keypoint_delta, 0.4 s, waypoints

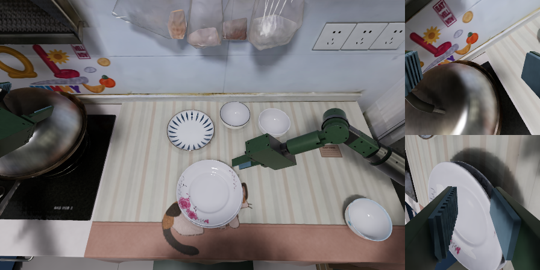R 108 638 251, -71 70 1, 70 71 -2, 28. L -375 346 279, 4 61 79, 84 41 -36, 86. Camera 718, -1 87 49, 100 1 0

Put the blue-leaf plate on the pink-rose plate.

R413485558539522588544519551 L500500500
